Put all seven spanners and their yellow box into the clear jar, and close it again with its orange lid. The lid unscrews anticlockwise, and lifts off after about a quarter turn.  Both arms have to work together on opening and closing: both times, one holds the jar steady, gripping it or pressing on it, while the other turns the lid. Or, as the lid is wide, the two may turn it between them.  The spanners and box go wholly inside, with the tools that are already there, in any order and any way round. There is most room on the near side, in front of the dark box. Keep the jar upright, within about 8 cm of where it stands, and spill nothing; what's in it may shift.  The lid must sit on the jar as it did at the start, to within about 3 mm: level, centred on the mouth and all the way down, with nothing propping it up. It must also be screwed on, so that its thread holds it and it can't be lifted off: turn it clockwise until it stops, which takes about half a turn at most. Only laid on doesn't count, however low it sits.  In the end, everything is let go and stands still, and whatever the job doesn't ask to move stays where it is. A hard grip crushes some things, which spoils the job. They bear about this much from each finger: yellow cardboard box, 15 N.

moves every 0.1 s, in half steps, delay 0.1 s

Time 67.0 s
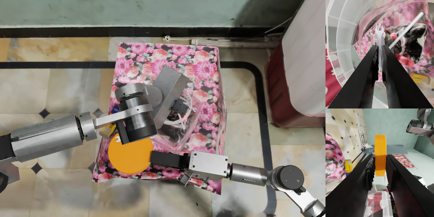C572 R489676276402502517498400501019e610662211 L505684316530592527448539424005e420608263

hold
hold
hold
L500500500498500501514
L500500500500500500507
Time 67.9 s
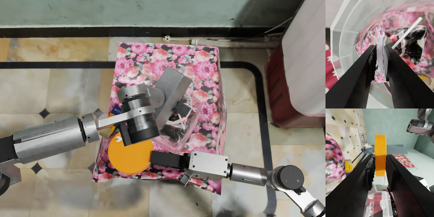C572 R489676276402502517498400501019e610662211 L507684315530592527447539425013e421608263

hold
L499492498
L498486497
L496472495
L495460494
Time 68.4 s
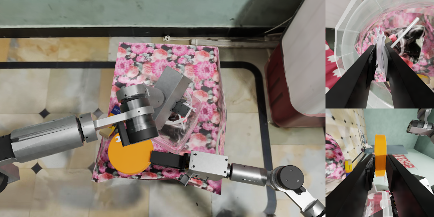C572 R489676276402502517498400501019e610662211 L506682315529592527447539425013e420607264

L494446492
L493436490
L489434488497496500500
L485434484496492501500
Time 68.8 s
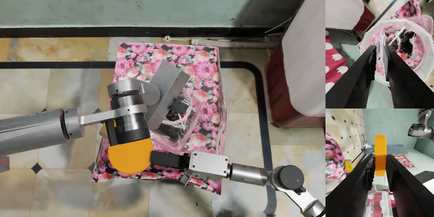C572 R489676276402502517498400501019e610662211 L504671312529592527447538424013e416602267

L471448472489480506540
L458466461484468509540
L450484453478458511519
L442498446474450512500
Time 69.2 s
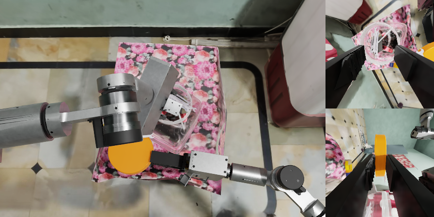C572 R489676276402502517498400501019e610662211 L496661306519596522462528412054e414596269

L441502444474448512500
L444502445475450514500
L453508453478460511500
L462514466483468508500
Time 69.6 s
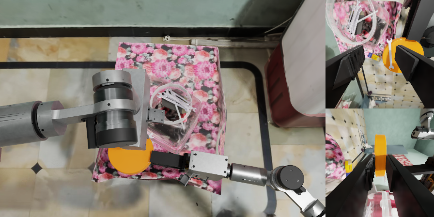C572 R489676276402502517498400501019e610662211 L483662294504600507497508400056e413595270

L477522480489480506500
L490526490495492504500
L496522495
L499514498
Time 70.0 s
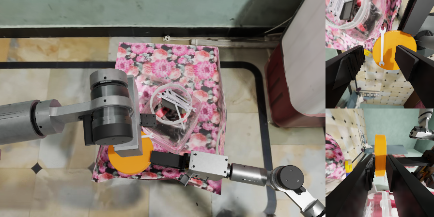C572 R489676276402502517498400501019e610662211 L479666290500600500510500401056e411597270

L500506500
hold
hold
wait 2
L500504500502500499460
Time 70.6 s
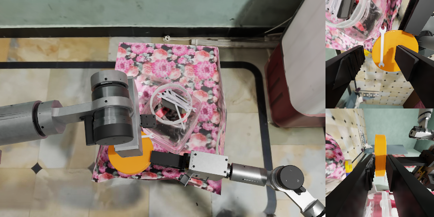C572 R489676276402502517498400501019e610662211 L479667290500600500511500401056e411598270

L500506497500500500460
L500510497500502500485
L502514496
L499516496
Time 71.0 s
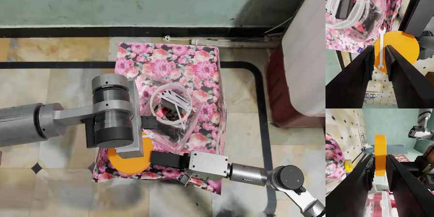C572 R489676276402502517498400501019e610662211 L479669289500600500510500401018e411599270

L502516496
L500516497
L500516497500502500500
L500512500
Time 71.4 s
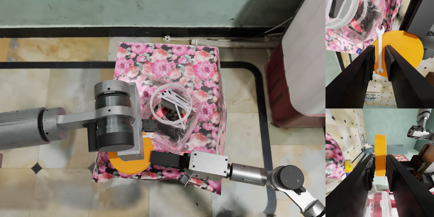C572 R489676276402502517498400501019e610662211 L479672289500600500510500400017e411601270

L500508500
hold
hold
hold
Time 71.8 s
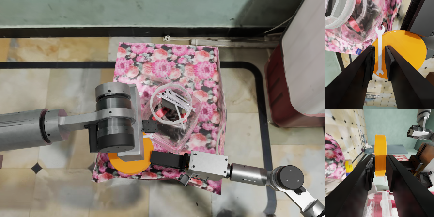C572 R489676276402502518498400502019e610662211 L479674289500600500509500400017e411602270

hold
L500500500500500500489
L500500500500500500489
hold
hold
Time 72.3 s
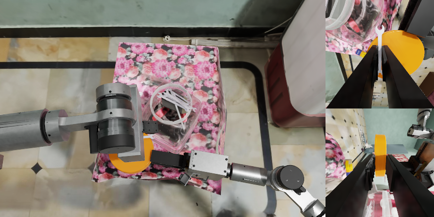C572 R489676277402502518498400502019e610662211 L480674288501600500509500400006e411602270

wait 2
L498500501500500500507
hold
L500496500
L500494500
L500482500
L500470500
L503472500
L503478500
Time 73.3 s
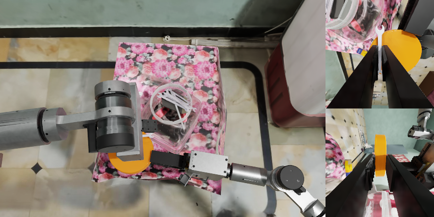C572 R489676277402502518498400501019e610662211 L479670289500600501508501400006e411600270

L500488500
hold
hold
hold
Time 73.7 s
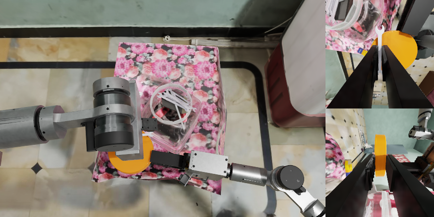C572 R489676277402502518498400501019e611662210 L479668289500600501508501400006e411599270

R508498494501504502490 L512492509505498494500
R515498486500506500490 L523484518510498487500
R526500475499508498490 L542472536521496474500
R536498468500510500490 L558464551528492464500
R552500463500514500490 L571478562533492460500
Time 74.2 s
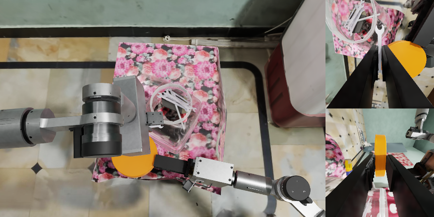C572 R492674273403501522499400501019e614661204 L487663294514598513512511401006e407599272

R564498462498518501490 L578494571536492458500
R573500468497520500490 L563518561529494466500
R577500473499520498490e541460417 L550536550525496474500
R577502483499520498490 L523548530515496486500e495556486
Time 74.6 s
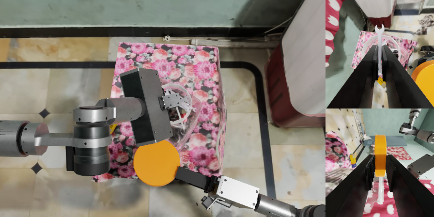C572 R506673266407500536500400500019e622656187 L503662308541583537524529407006e402606273

R578498491497520500490 L502554516508498497500e496548485
R575498504498520501490 L494550505505504506500
R572498513500520500490 L487544502505508514500
R564500519499520498490 L488536501507514522500
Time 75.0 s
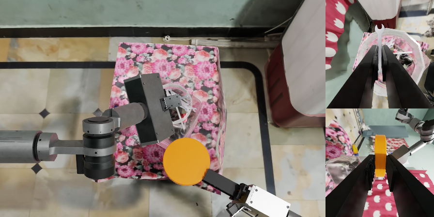C572 R523672266413500549499400500019e626649172 L503672313541580543524536410006e402614270

R559496526497520500490 L491532502506520528500
R545496527500516500490e506488485 L498526504504522532500
R534498525500512500490 L501524504502522536500
R523500518500508500490 L502518506500518530500
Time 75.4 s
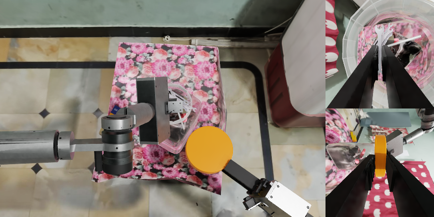C572 R534670271420500560500400500019e626646166 L501680313528587540501542409006e410611268

R514500512500506500490 L506514508500516523500
R508500507 L507510510499512516500
L509506508500506510500
L506504508500504507500
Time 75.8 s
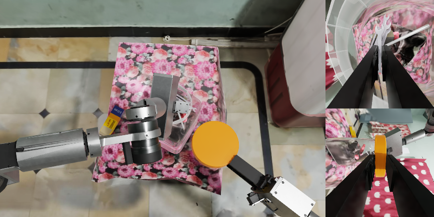C572 R536671274423501563499400500019e626645166 L502683315518591537484540410006e422608262

L504504505
hold
hold
hold
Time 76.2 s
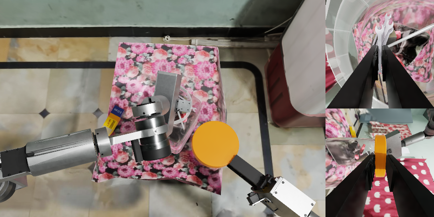C572 R537671274423501563499400500019e626645166 L503684316516591537482540410006e426607259

hold
L500500500501500502514
L500498500501500502507
hold
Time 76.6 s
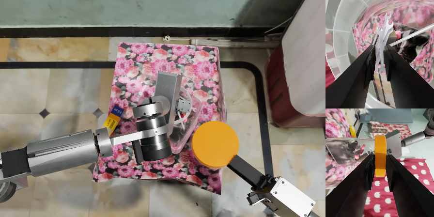C572 R537671274423501563499400500019e626645166 L503684316516591537482540410015e426607259

hold
hold
hold
hold
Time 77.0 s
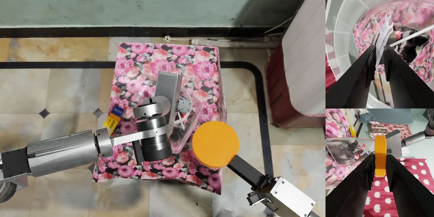C572 R537671274423501563499400500019e626645166 L503684316516591537482540410013e426607259

L499494498
L499486498
L500470497
L499456496
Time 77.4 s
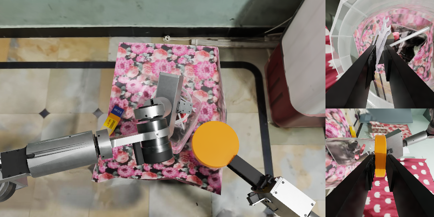C572 R537671274423501563499400500019e626645166 L503682315516591537481540410013e426606260

L496440495
L495430494
L486428491504508502500
L476430488505516506500
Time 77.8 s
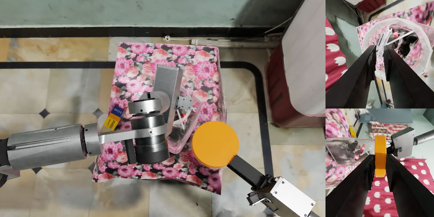C572 R537671274423501563499400500019e626645166 L502669313515591538479540411013e422600264

L461452482511532514540
L449468478516546521540
L440482480518552524523
L432490479520556527508
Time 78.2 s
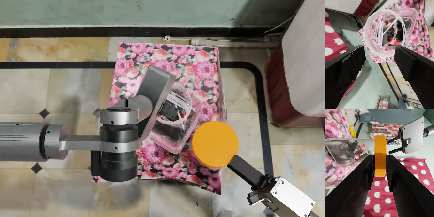C572 R537671274423501563499400500019e626645166 L493659308515590541451543424056e411595271

L430498477520556527500
L430502480520558527500
L423528480520558527500
L422550479520554527500
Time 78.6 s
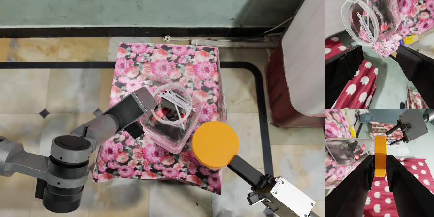C572 R537671274423501563499400500019e626645166 L478659304517585549416539462061e395594276

L414574479519554528500
L414592482518554527500
L416602481516550525500e413570490
L422602483517544522500e418574481
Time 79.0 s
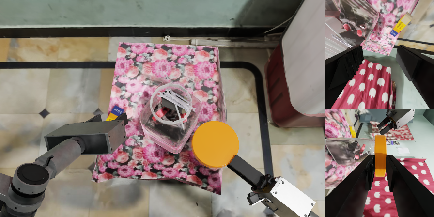C572 R537671274423501563499400500019e626645166 L461675300522581554403522506061e378600277

L434608482513538520500
L444610485509530518500
L452600489508524514500e455558473
L457594489507522512500e458558471
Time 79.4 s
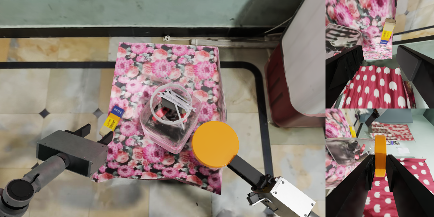C572 R537671274423501563499400500019e626645166 L449697297526579556406506535061e365613273

L470568490503514508500
L478544494504508505500
L490520497
L497504500
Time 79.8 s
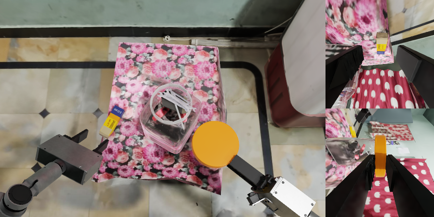C572 R537671274423501563499400500019e626645166 L444709295528578556410501544061e360620270

hold
hold
L501508504
L502514509
L502528516500502500500
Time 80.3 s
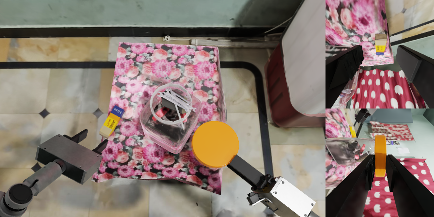C572 R537671274423501563499400500019e626645166 L443711296527578556410500544061e360621269

L503540520500504500500
L501544522
L504544522
L507538520500502500500
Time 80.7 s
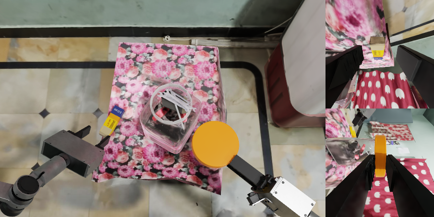C572 R537671274423501563499400500019e626645166 L443719301528578556411500545061e361623268

L509532518
L508526517
L507522512
L503514508
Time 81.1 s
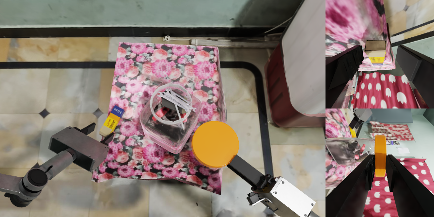C572 R537671274423501563499400500019e626645166 L445725305529578555411500546061e364626268

L501506504
hold
hold
hold
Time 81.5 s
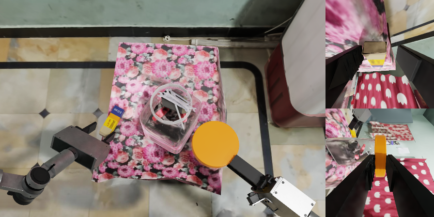C572 R537671274423501563499400500019e626645166 L445727306529578555411500546061e365627268

hold
L502500499500500500477
L500500500500500500477
L500500500500500500494
hold
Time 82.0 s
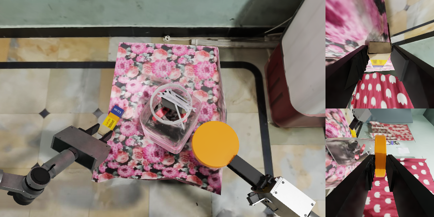C572 R537671274423501563499400500019e626645166 L445727306529578555411500546040e365627268

hold
hold
L500500500500500500494
L500500500500500500494
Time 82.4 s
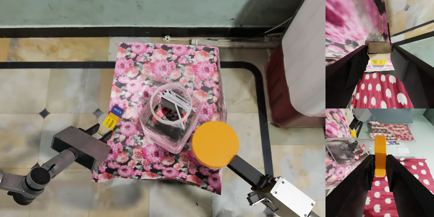C572 R537671274423501563499400500019e626645166 L445727306529578555411500546039e365627268

hold
hold
hold
hold
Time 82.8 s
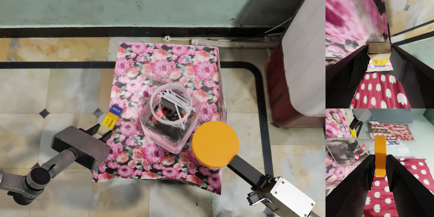C572 R537671274423501563499400500019e626645166 L445727306529578555411500546037e365626268

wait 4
L500498500
L500496500
L500486500
L500476500
L500464500
L501460502
L501468502
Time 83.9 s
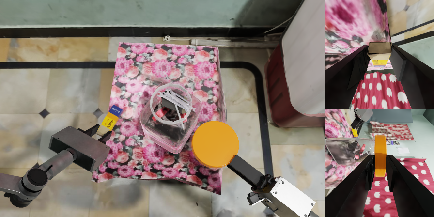C572 R537671274423501563499400500019e626645166 L446722304529579555412500547037e364624269

L500476500
L500488500
hold
hold
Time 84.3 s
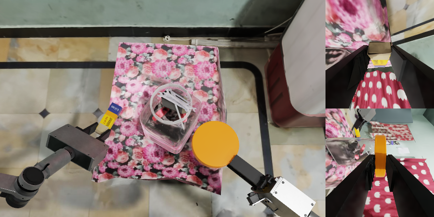C572 R537671274423501563499400500019e626645166 L446718304529579555412500547037e363621270

hold
L499490498498492497500
L496480495496484491500
L496460491491472482500
L490444487486460475500
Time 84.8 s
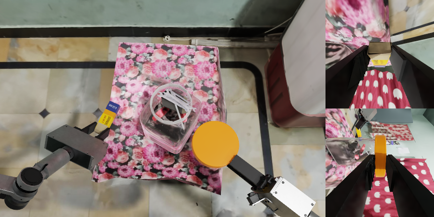C572 R537671274423501563499400500019e626645166 L446714304528578555408506538037e362621270

L489434486483452470500
L491432484482450469500
L491430484483450468500
L491430484484450469500e478516484
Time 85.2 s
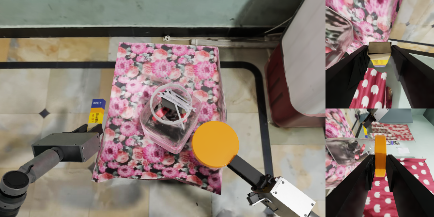C572 R537671274423501563499400500019e626645166 L443700301525579555405530501037e356621268

L500430487483450470500e493522488
L513432488482450469500
L529432496483450468500
L543430501483450468500
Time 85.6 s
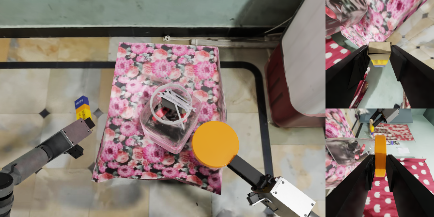C572 R537671274423501563499400500019e626645166 L442685299522581555422548460037e356623267

L547430503483450468500e560522503
L550430503484452469500e566524501
L551430502483450468500
L554428502483450468500
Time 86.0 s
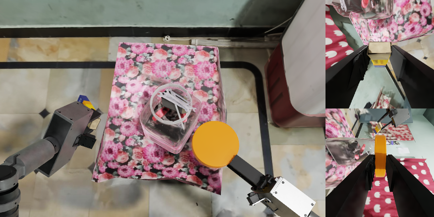C572 R537671274423501563499400500019e626645166 L452670300520583553457556429036e368626268

L550430503484450469500
L551430505483450468500
L552430503483452468500
L552430503484452469500e581490495
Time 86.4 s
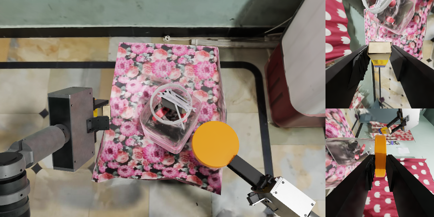C572 R537671274423501563499400500019e626645166 L462656301520584550503551414036e384625269

L562444509483450468500e584490489
L572458513483450468500
L580474520483450470500
L589486526484450469500
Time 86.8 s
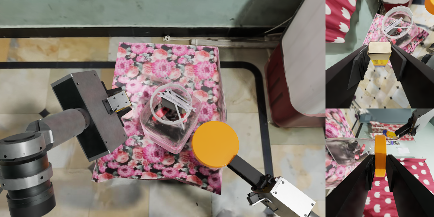C572 R537671274423501563499400500019e626645166 L475645304522585548547534418036e401621268

L594492525484450469500
L592492526483452470500
L578506521486458475500
L563520518490466480500e536474488
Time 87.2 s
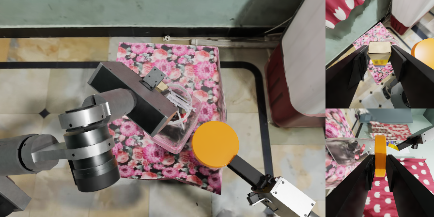C572 R537671274423501563499400500019e626645166 L495644310524585546579510440037e416616263

L537544510493480488500e509492496
L514558505498492497500
L503566500494496502500
L498568497492496503500
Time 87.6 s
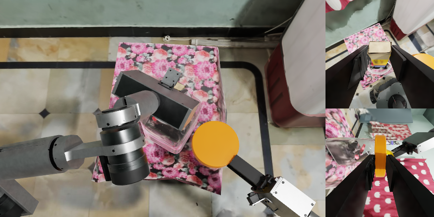C572 R537671274423501563499400500019e626645166 L502653312525586545587500451037e420616261

L494562495490496507500
L492560493488498511500e510486497
L494550495491502512500e508482501
L490544497495504514500
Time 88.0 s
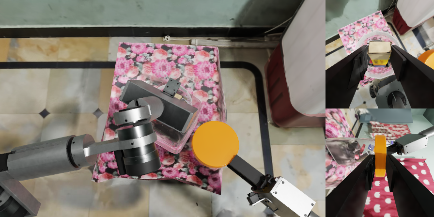C572 R537671274423501563499400500019e626645166 L502667310520590538588501452037e421617259

L493542498497504510500
L496538501
L499534498498502501500
L497532500e498494504
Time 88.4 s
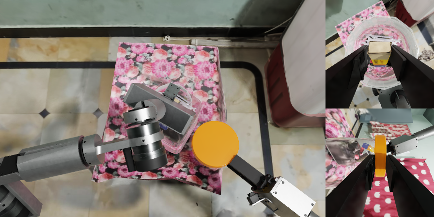C572 R537671274423501563499400500019e626645166 L500675311516592536587505450037e423617258

L500528500498500504500e501486504
L497524502
L500512503
L500510500498502501500
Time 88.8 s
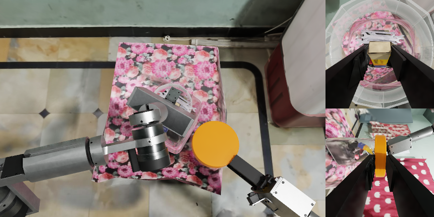C572 R537671274423501563499400500019e626645166 L500680310514592535586506450037e424616258

L500504500
hold
hold
hold
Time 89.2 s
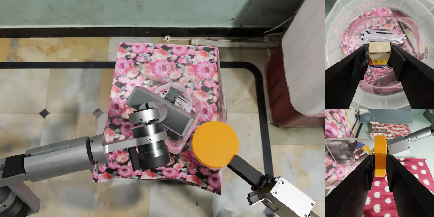C572 R537671274423501563499400500019e626645166 L500681311514593535586506449037e424616258

L500502500500500500508
L502500499500500500508
hold
hold
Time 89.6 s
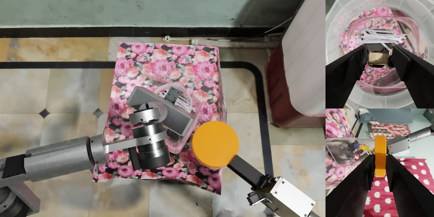C572 R537671274423501563499400500019e626645166 L500682311514593535586506449044e424616257

hold
hold
L499494498
L497490500502500499500
R498494504500496500490 L499476498
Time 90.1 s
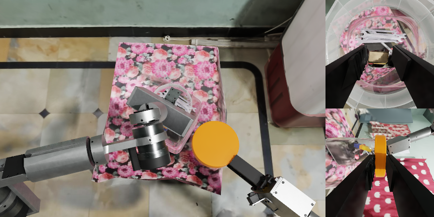C572 R537671274423501563499400500019e627645167 L500681310514593535586507449044e424616258

R498486507500494500490 L499462496502498496500
R497472512500488500490 L500446493500496497500e487470522
R495464516500480500490 L497440490499496498500e493458520
R487464530502476499490 L485434486494488495500
